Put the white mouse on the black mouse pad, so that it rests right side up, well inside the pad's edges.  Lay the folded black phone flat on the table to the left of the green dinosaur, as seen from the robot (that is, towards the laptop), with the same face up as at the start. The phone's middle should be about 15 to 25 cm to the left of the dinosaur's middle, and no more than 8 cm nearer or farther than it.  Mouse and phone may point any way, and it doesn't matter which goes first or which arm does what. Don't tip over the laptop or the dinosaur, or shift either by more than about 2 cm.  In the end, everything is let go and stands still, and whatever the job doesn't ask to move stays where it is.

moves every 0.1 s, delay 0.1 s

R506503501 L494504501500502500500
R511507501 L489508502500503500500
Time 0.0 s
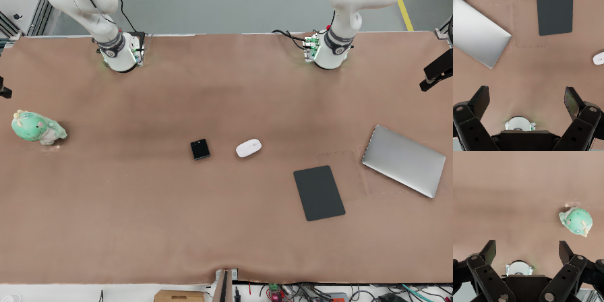C571 R355613327499599512400500492085e361565435 L617607323502600498400502493085e624563440

R527516503499499500500 L473520504500508500500
R541525504499498500500 L458529506500513500500
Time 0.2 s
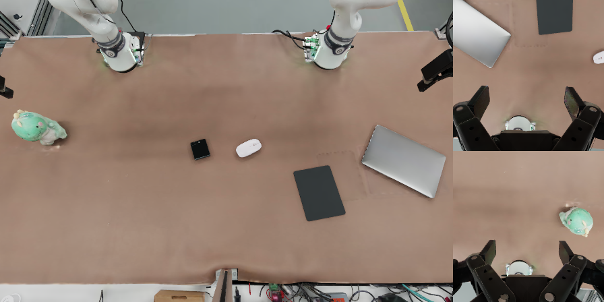C571 R356614327499599512400500491085e361565435 L616608323502600499400502494085e624563440

R558535507498498500500 L442541509500518500500
R569541511497498499500 L433548514499521501500
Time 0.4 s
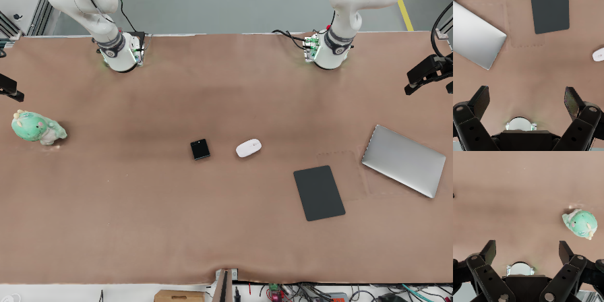C571 R362618326498599512401500490085e362565436 L610613323502600499400502500085e623563440

R574544515497498499500 L429552517499522501500
R575544517497498498500 L430553519499523501500
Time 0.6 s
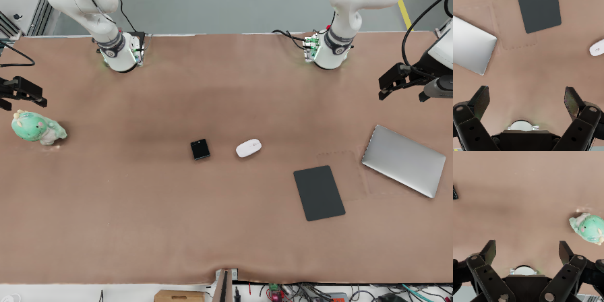C571 R373624326498599511401499488085e364565437 L599620324503600500401503510085e622563440

R573545518497498498500 L431553521499523502500
R571545517497498498500 L432552520499523502500
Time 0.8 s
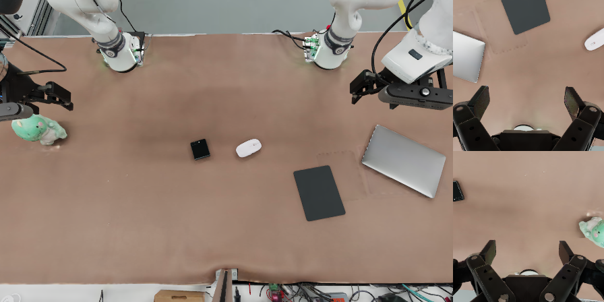C571 R384631327497599510401499485085e366564438 L588629326503600500402503521085e620563441

R570546516497498498500 L433553518500523502500
R570546515497498498500 L433554516500523502500
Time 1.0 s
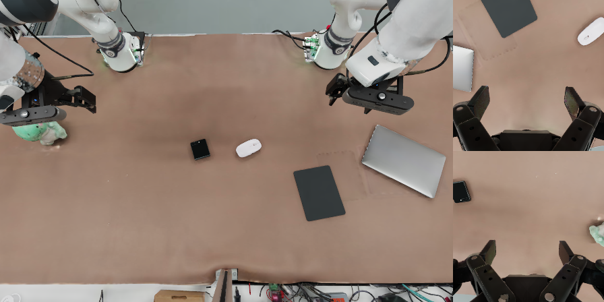C571 R395638328497600509401499483085e367564439 L578637329503600499405503532085e619564441

R570547513497498497500 L433557513500523502500
R570549511497498497500 L432559510501523502500
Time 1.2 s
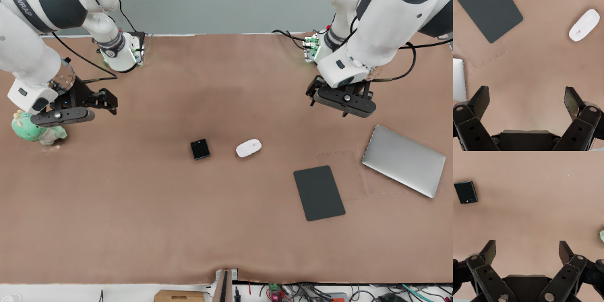C571 R406645331497600508402498481085e369565439 L568645332502600499410502543085e618564440

R570551509498499497500 L433562508501524502500
R569553507498499498500 L435563506501524501500
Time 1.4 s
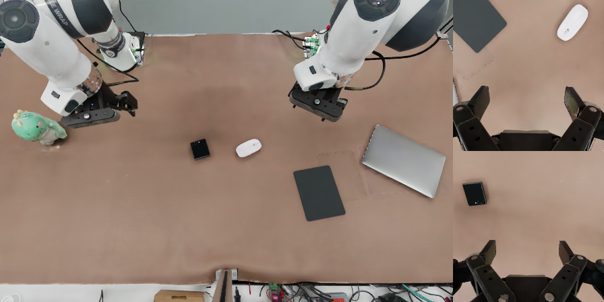C571 R417653332498600506402499480085e370565438 L557654334501600499415501552085e616565437

R567555506498498499500 L438565505500524500500
R565556504498497500500 L439566504499524500500
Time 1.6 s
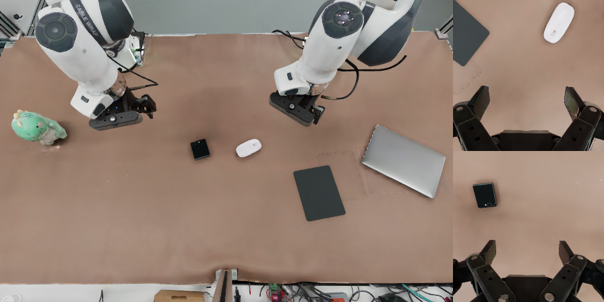C571 R428660334499600505402501479085e372566434 L547664336500600500421500562085e613566432

R562558502498497500500 L441568503499524500500
R561559502497497500500 L443570503500524500500
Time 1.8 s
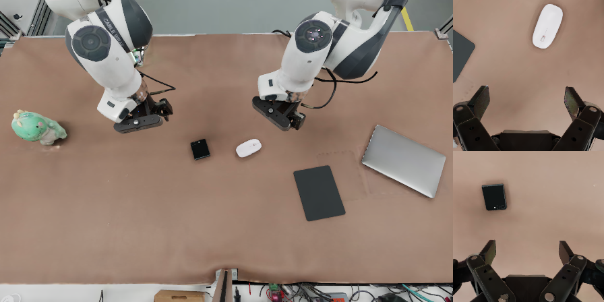C571 R438669336500600505403501477085e375568430 L538674338500600500429500570085e610569426

R559561500497497500500 L451568501500523500500
R558563499497497500500 L456566498500521500500
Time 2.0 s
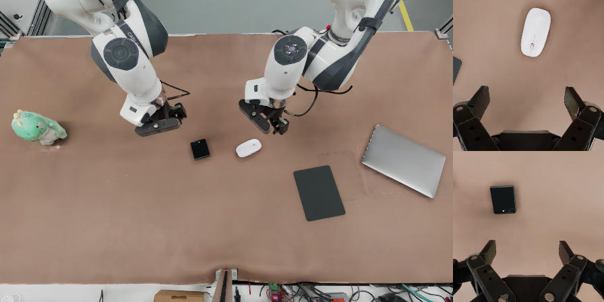C571 R447678337500600504403501475085e378571425 L531685340500600501437499578085e607572421

R551561498498498500500 L466557494499518500500
R545559495498498500500 L474549493499516500500
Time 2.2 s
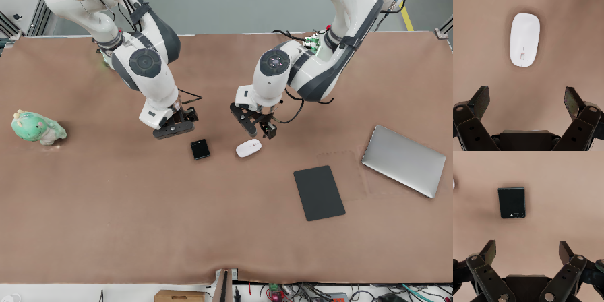C571 R455688338499600503404500473085e381574419 L525695341500600501445499584085e603576415

R533551493 L482534491499512500500
R523544491498499499500 L488523491499509500500
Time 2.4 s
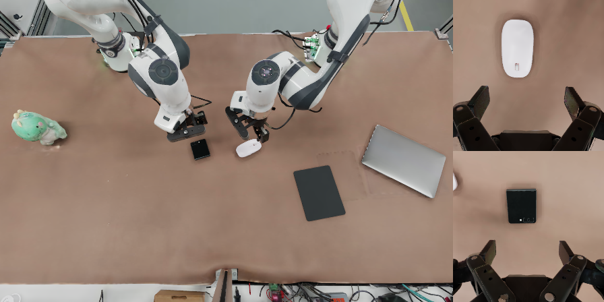C571 R461697339499600502404500471085e385578414 L522703342500600502451499587085e601580410

R513531490 L492510490498506500500
R507520489 L494502490498504500500
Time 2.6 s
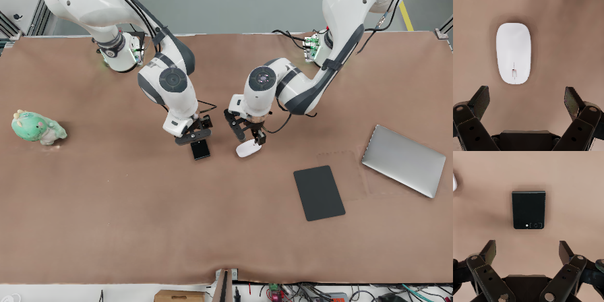C571 R464705339500600503404501471085e387581410 L521707341500600502454498589085e600582408

R504509490 L495498491498504500500
R503501491 L495497492498503500500
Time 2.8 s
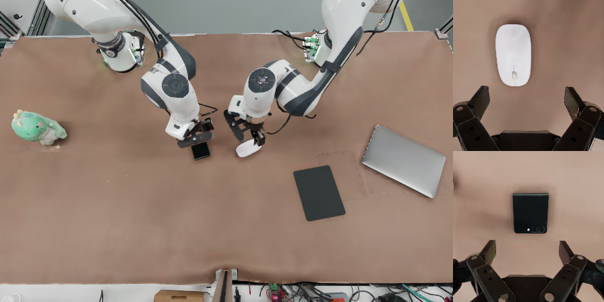C571 R465709339501600503405501470085e388583408 L521708341500600502454498589085e600582407

R503498492497500501500 L496498492498503500500
R503497493497500501500 L496498493498503500500
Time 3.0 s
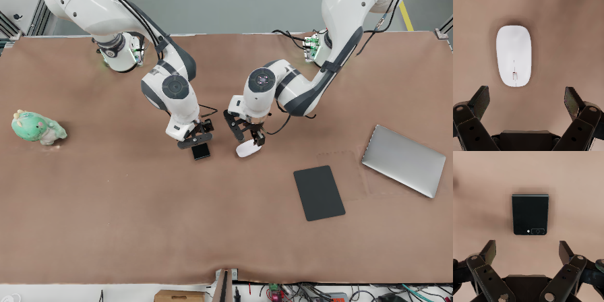C571 R465709339501600503405501470085e388584408 L521708341500600502455498589085e600582407

R503498494 L497499494
R503498494 L497500496
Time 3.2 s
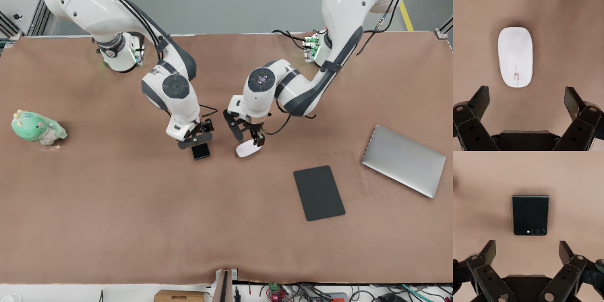C571 R465709338500600502405501470085e388584408 L520707340500600501456499590085e600582408

R502498495 L498501497
R501499496 L499502499
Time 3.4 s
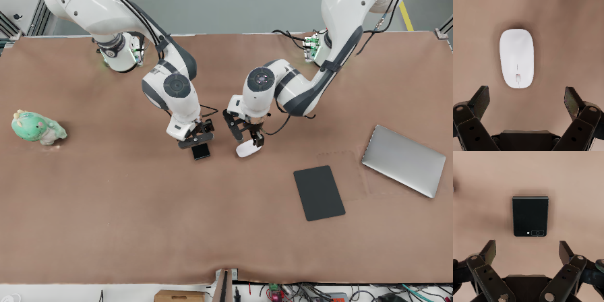C571 R465709338500600501405500470085e388584408 L520707339500600501457500590085e599582407

R501500498
hold
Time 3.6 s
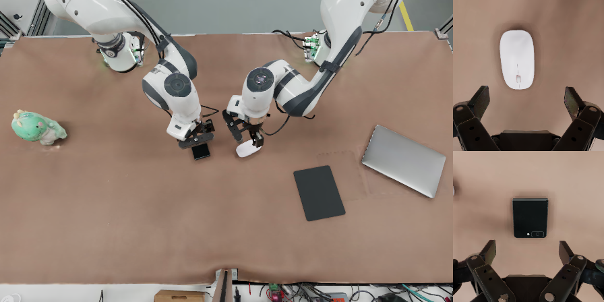C571 R466708337500600500405500470085e389584408 L520707339500600500457500590085e599583407

hold
hold
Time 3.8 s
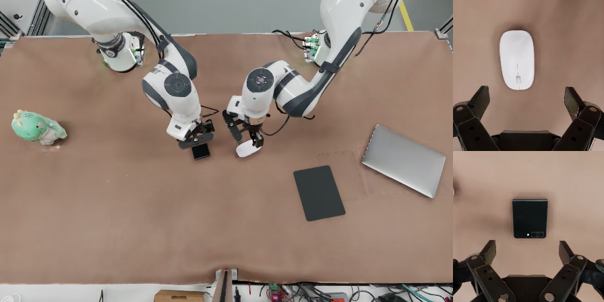C571 R466708337500600500404500470085e389584408 L520708339500600500457500590085e599583407

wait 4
R500509497 L500508496
R501518495 L500516493
R502532492 L500531488
R503543490 L498544485
